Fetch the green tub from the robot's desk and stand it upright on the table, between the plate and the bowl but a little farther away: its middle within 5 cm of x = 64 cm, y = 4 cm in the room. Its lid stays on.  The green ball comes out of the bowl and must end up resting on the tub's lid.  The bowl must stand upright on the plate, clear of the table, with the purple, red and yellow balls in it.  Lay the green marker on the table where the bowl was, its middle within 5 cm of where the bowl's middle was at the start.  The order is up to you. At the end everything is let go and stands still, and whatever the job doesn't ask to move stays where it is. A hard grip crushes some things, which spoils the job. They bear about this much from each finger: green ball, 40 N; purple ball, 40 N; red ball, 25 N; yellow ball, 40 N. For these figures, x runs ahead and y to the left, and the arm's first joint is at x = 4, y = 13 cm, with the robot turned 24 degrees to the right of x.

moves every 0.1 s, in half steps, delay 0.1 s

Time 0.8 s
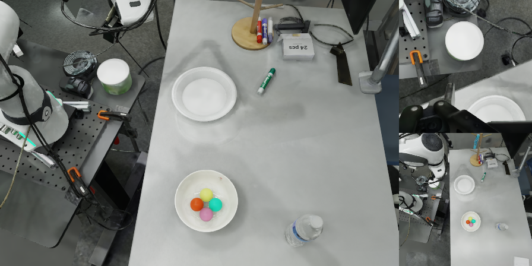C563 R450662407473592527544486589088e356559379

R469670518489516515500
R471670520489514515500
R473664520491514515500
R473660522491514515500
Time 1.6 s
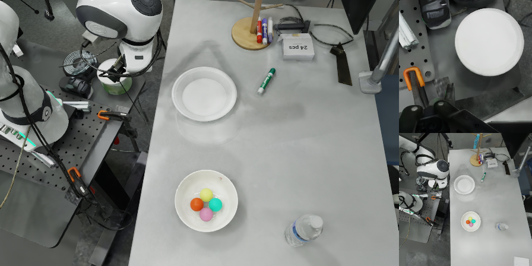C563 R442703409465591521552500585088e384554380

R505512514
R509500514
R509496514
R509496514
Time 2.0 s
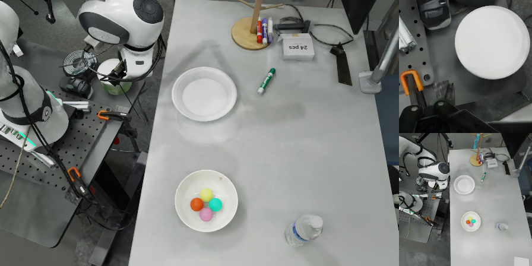C563 R441706409464591521553501585088e390555379

R507496512
R504496506
R502498502
hold
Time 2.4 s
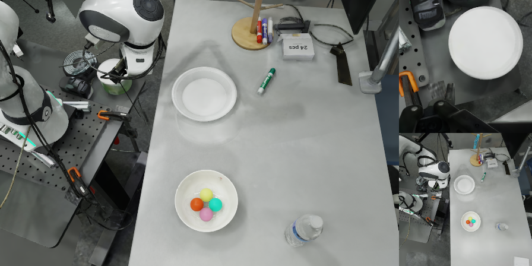C563 R442706411465591522554500584088e390555380

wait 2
R498512498
R496524498
R490550499
R482572501
R470588506
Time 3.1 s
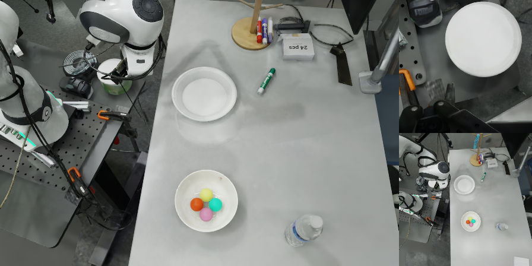C563 R443708411467592522555500584088e393555380

R463596512
R463588514502496504500
R463576514504496504500
R469552514504496504500
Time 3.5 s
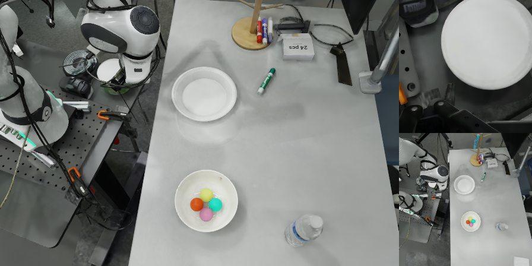C563 R439721413467592521556501583088e406558380

R473534512504496502500
R480518507
R488510503
R492506498
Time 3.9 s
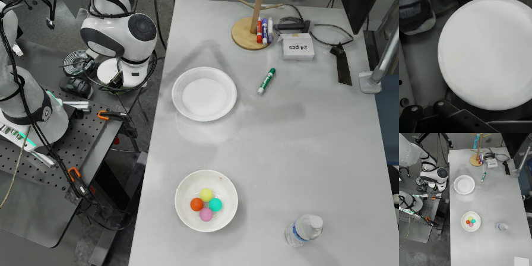C563 R436725415466591522556501583088e412560380

R492506496
R492506496
R492506496
R492506496
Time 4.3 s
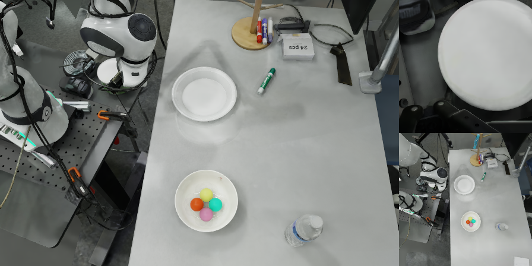C563 R436725415466591523556500583088e412560380

R494504496
R496502498
hold
hold
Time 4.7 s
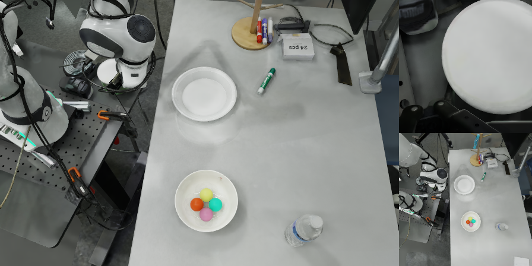C563 R435725414466591523554500584088e413560380

hold
R498500500
R496500502
R494500502
R494500504
R494498504
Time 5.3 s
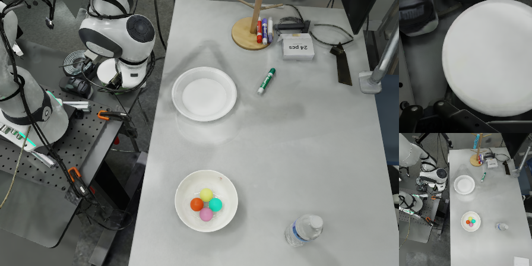C563 R435725415466591523554500584088e413560380

R492498504
R492498504
R490498505
R492498502
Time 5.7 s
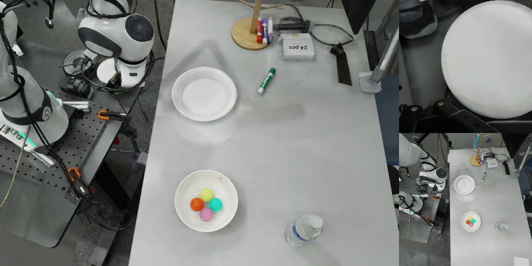C563 R434726415466591523555500584088e413560381

R494498500
R494498500
R494498500
R494498500
R496498500
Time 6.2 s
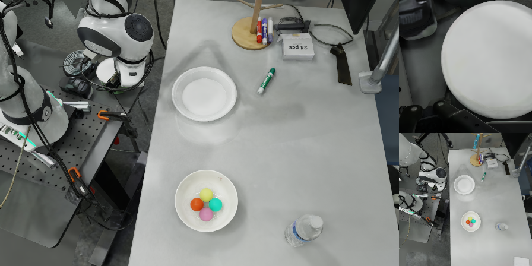C563 R434726416466591523555499584088e412560381

R496498498
hold
hold
hold
R500498500498500500494
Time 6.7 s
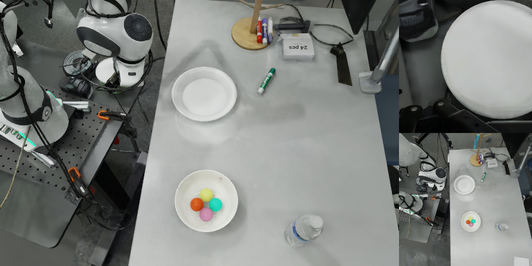C563 R433726416466591523554500584088e412560381

R500498500498500500494
R502498500500500500495
hold
hold
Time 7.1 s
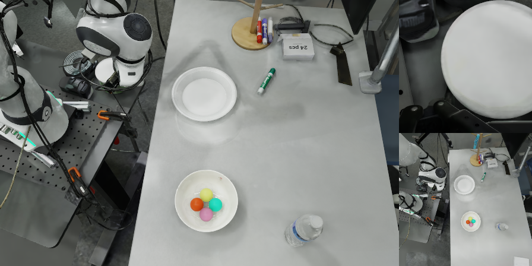C563 R433726416466591522554500584088e412560381

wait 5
R504478498
R506458498
R523442487
R540432472
R575448450
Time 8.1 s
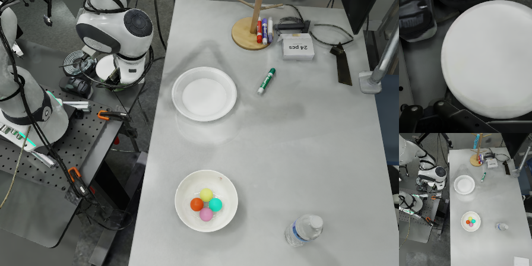C563 R435721416466591523554499584088e407559381

R602468434
R622488429
R630504429502502508490
R634514432503502510490
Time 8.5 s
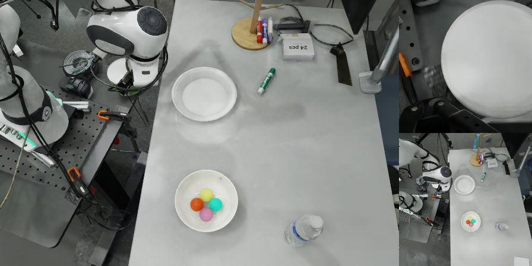C563 R449715406469593521554499584088e404557377

R635522436505500510490
R637526436505500510490
R637528434505500510490
R638530432505500510490
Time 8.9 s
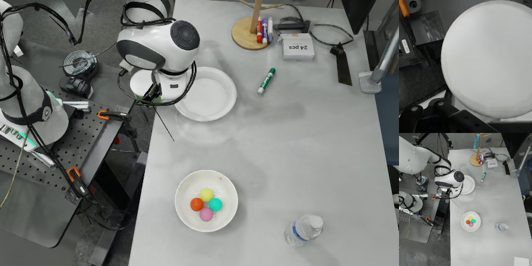C563 R468715395469593521554499584088e414561372

R640530430503498510490
R640532428503498510490
R640534426503498510490
R640536424503498510490
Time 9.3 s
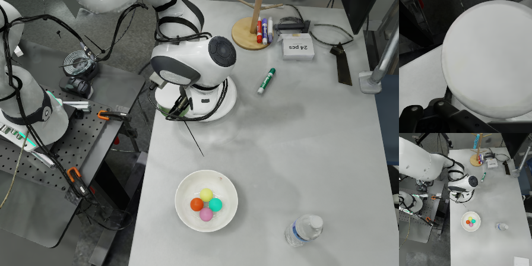C563 R487716385469593521555499584088e426567367

R640536422503498510490
R640538420504496508490
R640540418504496508490
R640540418504494508490
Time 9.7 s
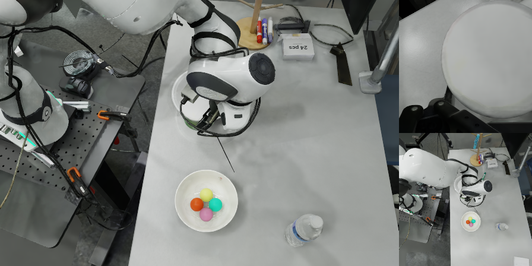C563 R507716375469593522556499583088e437576362

R640542416502494508490
R634558420502494508490
R626574423502494508490
R599602436502494508490
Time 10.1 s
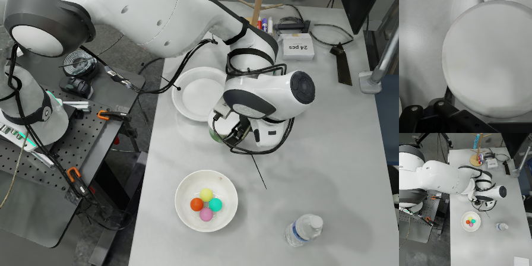C563 R526717364469592522556499583088e447588358

R573624450502496508490
R544620465502496508490
R523604477500494506490
R511578481500494506490
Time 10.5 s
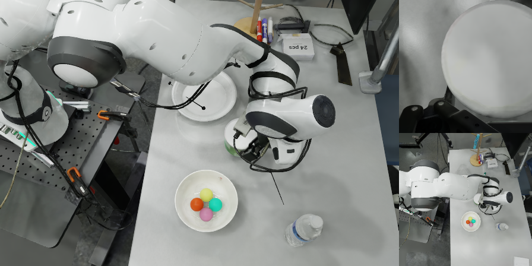C563 R537729359468592523556499583088e455603356

R505558484500494506490
R501542486500494504490
R497534486500494504490
R493530486498494506490
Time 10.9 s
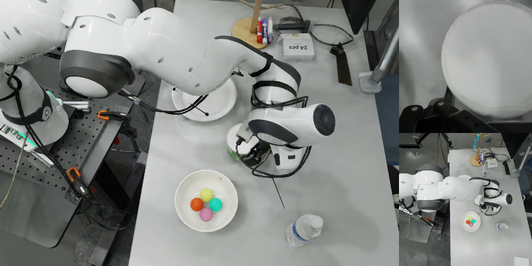C563 R538734358468592523556499583088e458609355

R493528486498494506490
R491530488498494506490
R491530488500494506490
R491530488500494504490
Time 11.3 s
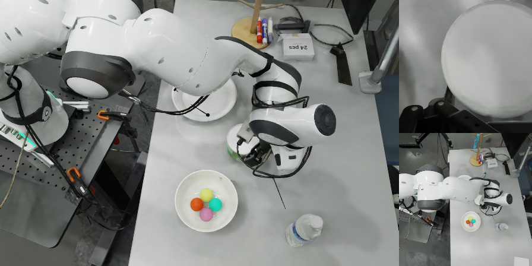C563 R538735358467592523556499583088e458610355

R495522490
R500510494
hold
R502492502
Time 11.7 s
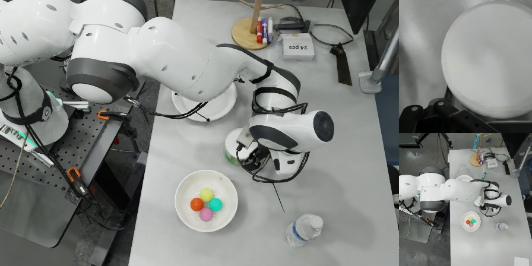C563 R537739356465591522554500584088e459614355

R500492502
R498494500
R494496500
R494498498
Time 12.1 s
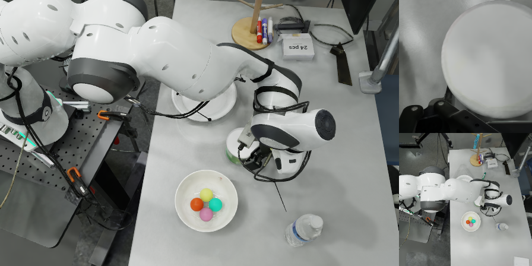C563 R538738357466591522554500584088e459614355

R494498500
R494498500
R494496500
R494498502
R496500500494502492514
R496502498487502483500
R500504494482502473500
R498504494478502469500
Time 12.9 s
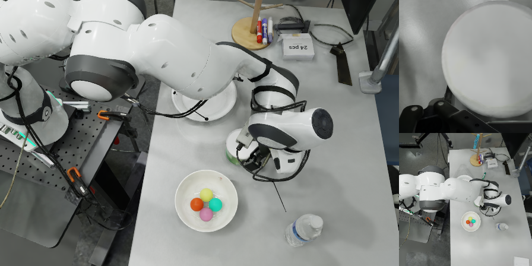C563 R539739356469593520554500584088e458611356

R494502494476502467500
R490500495476502467500
R490500495476502467500
R490498495478504467500
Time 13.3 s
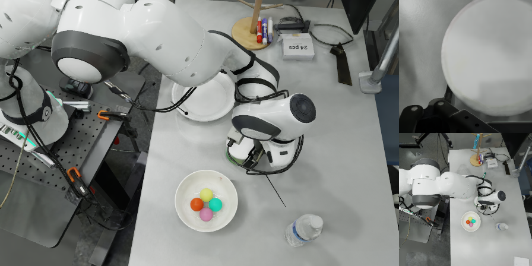C563 R540739355485599509553500585088e455602359

R499494490485504475500
R507492486489504485500
R515468483494504492500
R523448481496504494500
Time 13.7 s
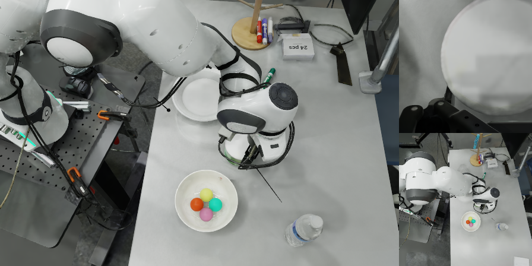C563 R540738354494600504553500585088e453596361

R521418483498494494500
R513394483498484496500
R488398465500474496500
R463410444500466498500
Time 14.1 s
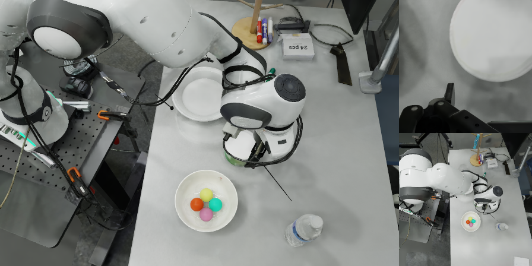C563 R544724350497600501549500587088e449590361

R429446418500460498500
R406474401500454498500
R394494396502452496500
R396502396502450494500
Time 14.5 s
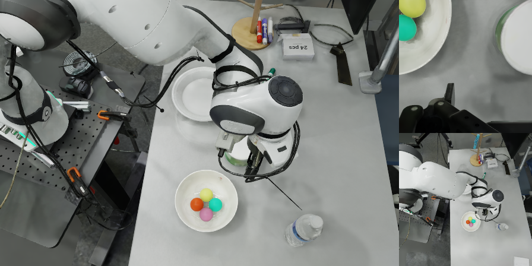C563 R533717334495600500530502596088e441582356

R406504403502452492500
R415502413501454490500
R438500435501466490500
R457498454501478490500
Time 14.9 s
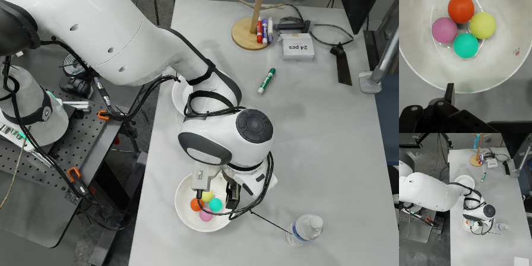C563 R517717318495600500509500600088e435577350

R483498481499486490500
R502498498499492490500
R513500509500494492500
R517500509500496492500
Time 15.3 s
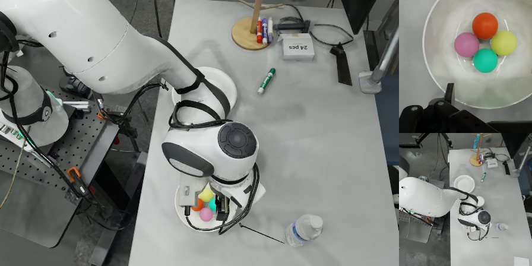C563 R513717314496600500504500600088e432575348

R516502507500496492500
R514502503500498492500
R512502501500498494500
R508502500
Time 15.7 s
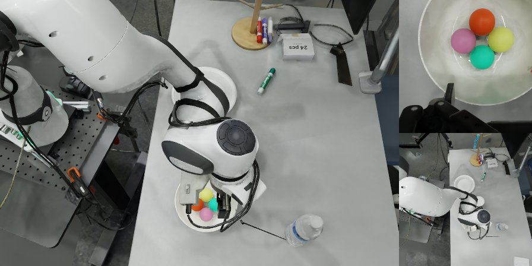C563 R514717316498600500503500600088e432575348

R504502498
hold
hold
hold
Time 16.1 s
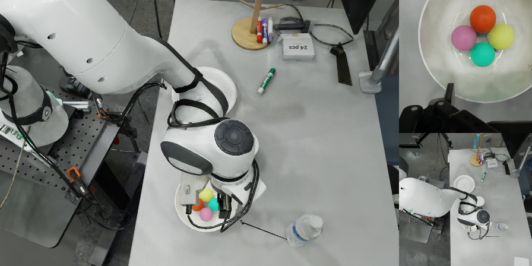C563 R515717315500600500503500600088e431575347

hold
R500516500500500500461
R498530498500500500461
R494556496500500500463
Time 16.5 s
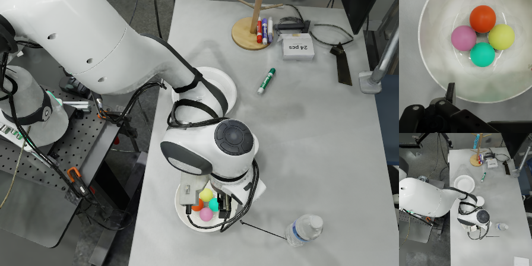C563 R515717315500600500503500600082e432575347

R492580492500500500473
R491592490500500500482
R491594490500502502491
R493580490
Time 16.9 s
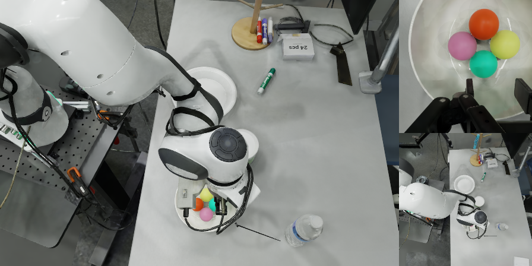C563 R513728316500600501502499600049e435579345

R497564488
R501548486
R503540484
R507528484
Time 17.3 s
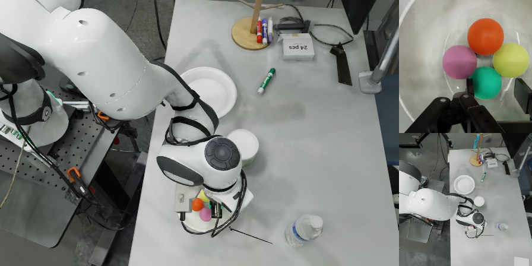C563 R511736317500600501503499600049e438584343

R509520483
R511514485
R511510485
R511510485
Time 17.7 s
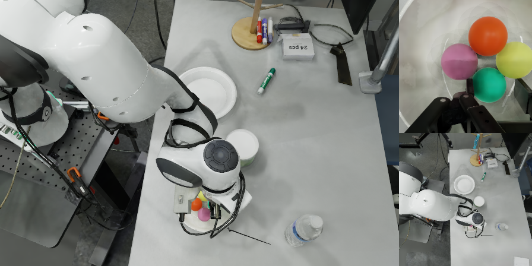C563 R511737316500600501503499600049e439585342

R509510487
R506510492
R504506498
hold
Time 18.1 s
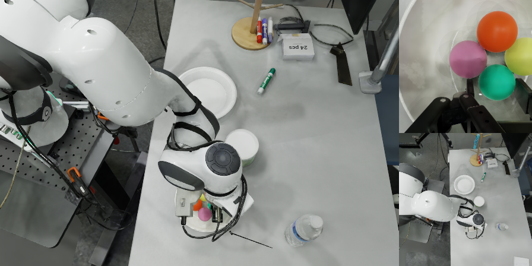C563 R512739314500600500503500600049e440586342

hold
R498496502
R496496502
R494496500
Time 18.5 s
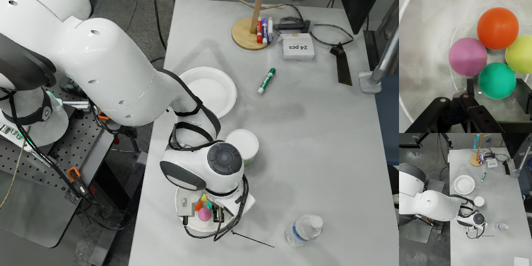C563 R512739314500600500503500600049e441587342

R494496502
R496496502
R496496502
R496496502
R496496502500500500460
R496496502500500500460
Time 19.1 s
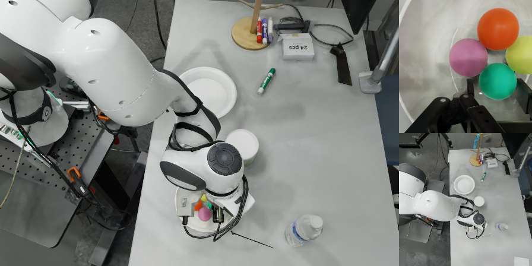C563 R512739314500600500503500600048e441587342

R496496502500500500460
R496496502500500500461
R496476502500500500461
R496454502500500500461
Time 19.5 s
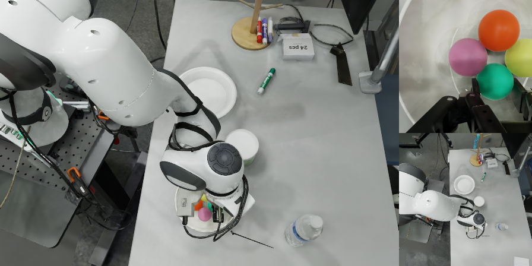C563 R512739314500600500503500600039e440586342

R496414506
R497380510
R506370536
R515374559502504500490
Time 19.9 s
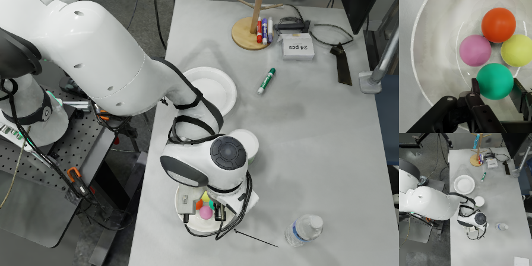C563 R513728313499600499503501600039e437581345

R532410598502506498490
R545446626502508498490
R556480643504508498490
R560500647504508500490
